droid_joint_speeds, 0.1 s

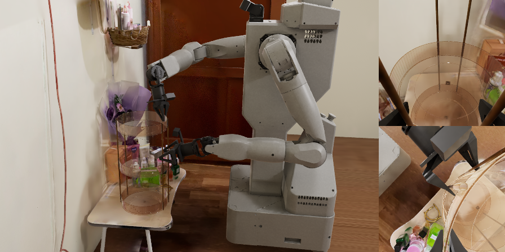R joints -81 -12 91 85 -17 -26 73, 490 213 680, -24 28 -93, 73 68 2, 7. L joints -28 9 8 -120 10 19 6, 475 296 542, 96 -6 -28, -6 -100 0, 76. Camera 145 1791 1233, 13 -93 -34, -99 -14 0

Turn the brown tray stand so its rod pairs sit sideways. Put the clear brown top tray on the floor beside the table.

[0.05, -0.11, -0.03, 0.19, 0.08, 0.00, -0.23, 1.00, 0.00, 0.00, 0.00, 0.00, 0.00, 0.00, 0.00, 0.22]
